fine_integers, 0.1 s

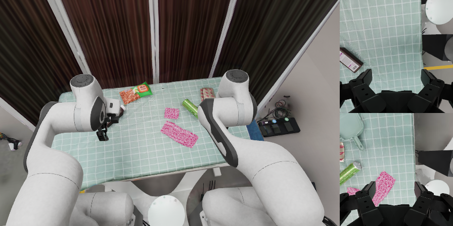R 343 -237 306, 3 -4 -100, -100 -4 -3, 68. L 325 258 301, -1 1 -100, -100 -2 1, 85. Camera -105 10 1126, 53 -3 -85, -4 -100 2
34262,-23679,30598,22557,-21783,748,6803,32529,25823,30114,22450,-21902,-196,8494

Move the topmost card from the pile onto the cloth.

37125,-20988,27701,22297,-22080,457,6800,32529,25823,30114,22450,-21902,-196,8494
